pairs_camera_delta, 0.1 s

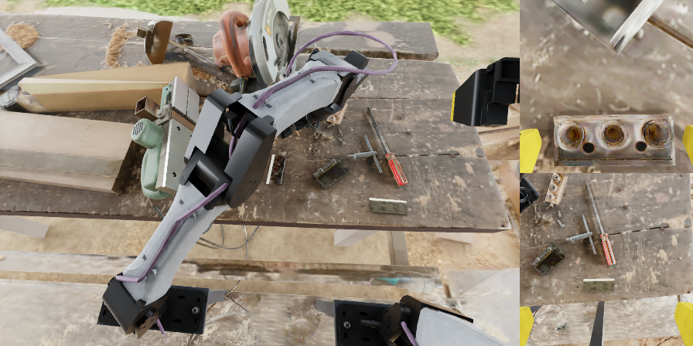R 306 -75 306, 7 -1 100, 100 7 -6, 94. L 94 -144 653, -23 -1 97, 85 -49 20, 94. Camera 556, -4 -42 -91

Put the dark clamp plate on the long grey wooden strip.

L: position x=+4 y=+2 z=+9 rotation rx=+0.8 ry=+0.7 rz=-0.4
